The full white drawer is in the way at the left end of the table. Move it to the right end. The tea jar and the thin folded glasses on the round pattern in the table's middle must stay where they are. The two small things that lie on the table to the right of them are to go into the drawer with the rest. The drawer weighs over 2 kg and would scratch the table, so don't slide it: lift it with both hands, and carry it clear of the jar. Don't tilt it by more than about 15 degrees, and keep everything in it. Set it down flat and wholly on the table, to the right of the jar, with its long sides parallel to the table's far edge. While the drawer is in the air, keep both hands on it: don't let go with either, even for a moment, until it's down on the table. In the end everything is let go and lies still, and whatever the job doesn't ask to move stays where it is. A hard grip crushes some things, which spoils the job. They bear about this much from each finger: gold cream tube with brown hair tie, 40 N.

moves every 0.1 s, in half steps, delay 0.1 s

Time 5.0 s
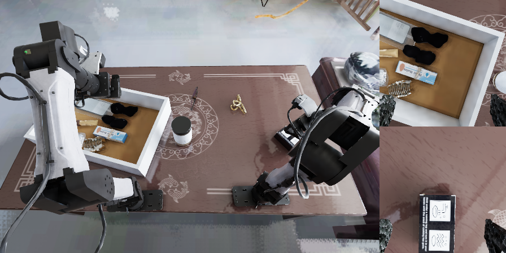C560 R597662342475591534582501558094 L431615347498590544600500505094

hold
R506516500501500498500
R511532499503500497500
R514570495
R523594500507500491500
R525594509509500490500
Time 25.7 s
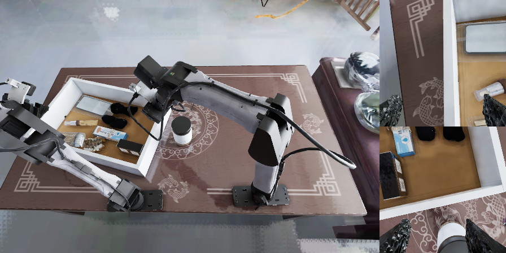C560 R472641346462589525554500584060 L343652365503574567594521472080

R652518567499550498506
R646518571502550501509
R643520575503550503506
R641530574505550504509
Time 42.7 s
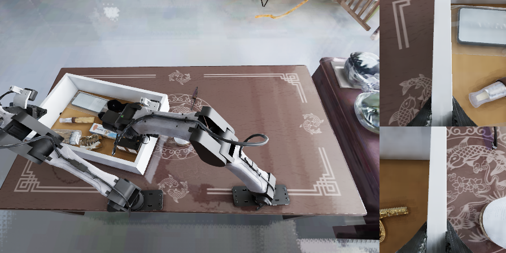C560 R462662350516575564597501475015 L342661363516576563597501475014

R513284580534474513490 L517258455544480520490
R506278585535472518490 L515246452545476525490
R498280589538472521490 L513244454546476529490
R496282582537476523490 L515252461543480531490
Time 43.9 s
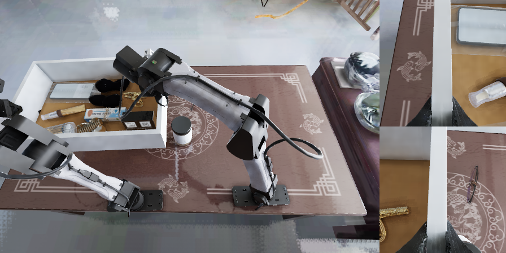C560 R480625361499577564600499503015 L361626342500577564600499502014

R645374546543508526490 L650352550549512534490
R633378553547506525490 L637354552553510535490
R626384555547504525490 L631360553553510533490
R623386557549504524490 L628362554555508534490
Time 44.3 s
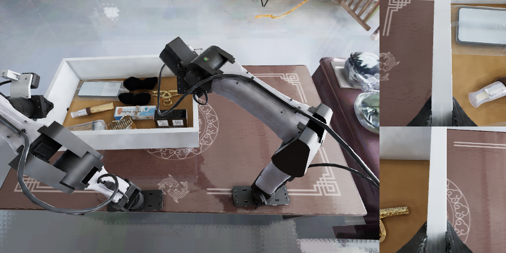C560 R507623361500577564600499501015 L388624343501577563600498500014

R623384559552502523490 L626360555557508532490
R625378559555502519490 L627354558562508530490
R624374561555500517490 L627348560565506528490
R625370566558498514490 L628342564570504523490
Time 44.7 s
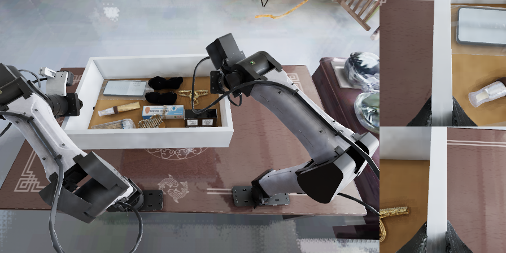C560 R531623361501578563600499500015 L412624344502578562600499499014

R625368567561496511490 L627336566573502520490
R624368569563494505490 L628332569577498513490
R623366571564492501490 L628326570581494506490
R625366574565490497490 L630326569582490498490
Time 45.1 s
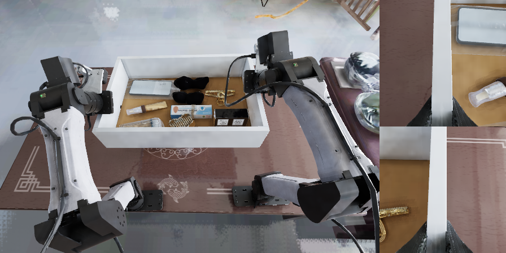C560 R556624360502579561600499498015 L437625346503579561600498497014

R627364574566486493490 L632326570582486489490
R627366574565486489490 L633330568579484484490
R626368576562484486490 L635336566575482477490
R631372582559482483490 L636340571570480473490
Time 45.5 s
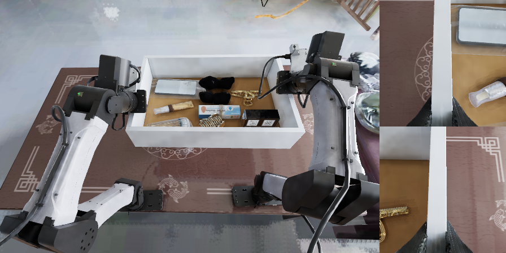C560 R580624359503579562600499496015 L460625345503579561600499497014

R637370583557482482490 L643344575566480471490
R638362578557482480490 L648338574566480471490
R641356570558482479490 L649336570565482468490
R638360565555482480490 L646338565563480468490
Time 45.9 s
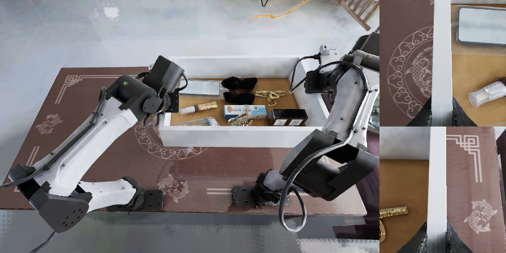C560 R603625361503579561600499497015 L483626347502579561600499497014

R636366562551482479490 L645344561558480468490
R637372560550480478490 L644350556557480468490
R635376558548480478490 L645356554555480467490
R617412557548480478490 L626390553555480467490
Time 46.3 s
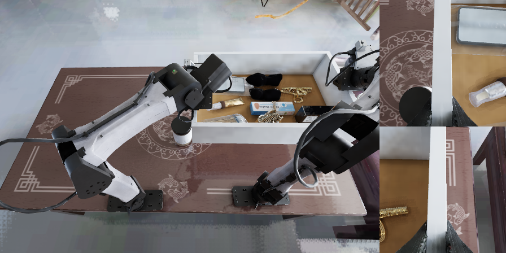C560 R627624363503579562600498496015 L507624349503579562600499497014

R596448558548482478490 L606424552554480469490
R559492558547482480490 L568464554552480469490
R540518567549482480490 L547492563554480469490
R529528574552482477490 L539508569557480468490
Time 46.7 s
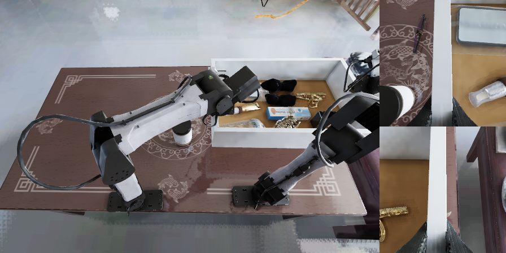C560 R638638361502580560600500497015 L518637348502580560600500497014

R531514577553484475490 L540504573557480466490
R531492575552484477490 L540490573557482468490
R531484575550486478490 L542484572554484469490
R530482571544488483490 L540480567548486476490
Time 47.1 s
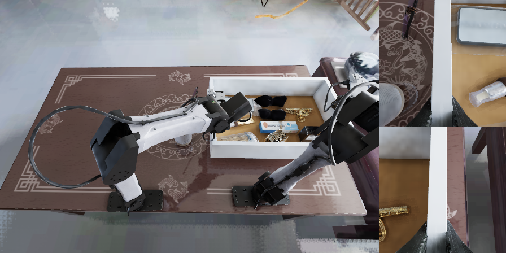C560 R638659361502581559600500497015 L518658347502580560600500497014

R526486563539490486490 L535482561540488482490
R522488556534492491490 L527486551535490487490
R517492550531494494490 L521496543529492491490
R512510541523496500490 L513512535521494498490
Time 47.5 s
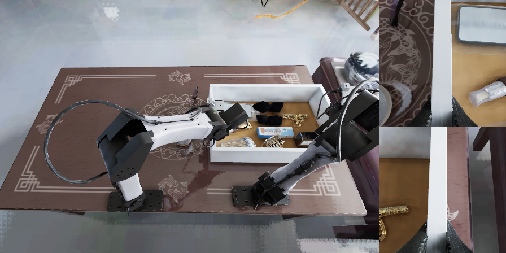C560 R639667361502580560600500497015 L519667347502580560600500497014

R507532529513498504490 L506534522513496504490
R506526524511498505490 L507524521512498503490
R506520524509498505490 L505516520512498503490
R504520524509498505490 L505514520512498503490
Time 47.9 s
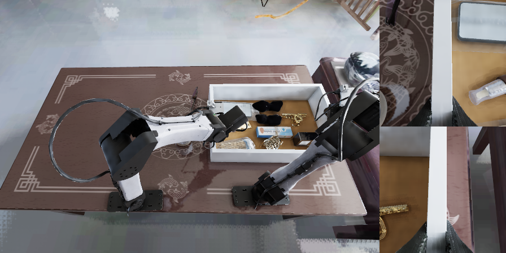C560 R639668362502579561600500498015 L519669347502580561600500497014

R506520524509498505490 L505516520512498503490
R506520524509498505490 L505514520512498503490
R506520524509498505490 L505514520512498503490
R506520524509498505490 L505516520512498503490
R506520522509498505490 L505516520512498503490
R506508522509498505540 L505506520512498503540
R506496524509498505540 L505496520512498503540
R504482522509498505529 L505482520512498503529
R502464521510500503500 L505466520512498503500
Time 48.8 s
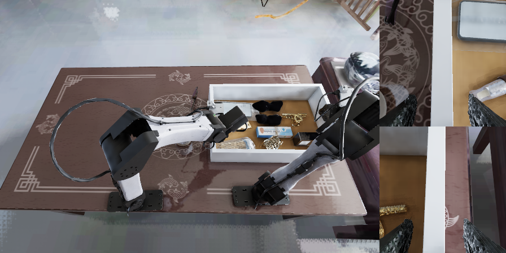C560 R639670362502579561600500498054 L519669347501580561600500497053

R502428517510498503500 L506432516512498503500
R499398510509498505500 L507396512512498501500
R495378496509498507500 L506374502513498499500
R488372482509498507500 L501366490513498499500
